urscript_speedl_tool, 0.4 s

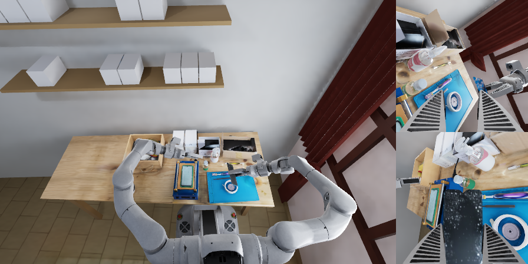R 222 1109 573, -75 64 18, 66 74 14, 70. L -8 1055 669, 88 46 7, 45 -79 -43, 61. Camera 1306, -1 76 64, 100 1 0

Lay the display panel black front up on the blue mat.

speedl(in_tool([-0.011, 0.130, -0.051, -0.71, -0.04, -0.08]), a=5) # right
rq_move(129) # right
speedl(in_tool([0.022, -0.015, 0.027, 0.43, -0.32, 0.33]), a=5) # left
rq_move(123) # left
